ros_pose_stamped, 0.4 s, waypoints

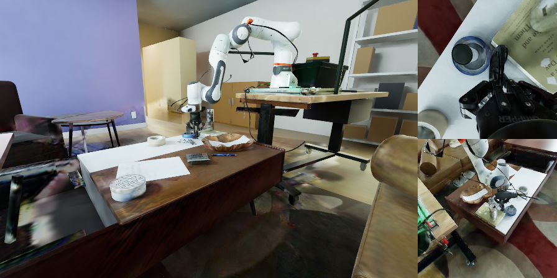R 551 -216 34, -9 -11 -99, -77 64 0, 18. Camera 1119 895 330, -50 -83 -26, -86 51 0
pose: {position: {x: 0.5514, y: -0.2163, z: 0.0343}, orientation: {x: 0.421, y: -0.904, z: 0.029, w: 0.065}}
gripper: {position: 0.0182}

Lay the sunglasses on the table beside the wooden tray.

pose: {position: {x: 0.5540, y: -0.2120, z: 0.0593}, orientation: {x: 0.421, y: -0.904, z: 0.028, w: 0.064}}
gripper: {position: 0.0004}
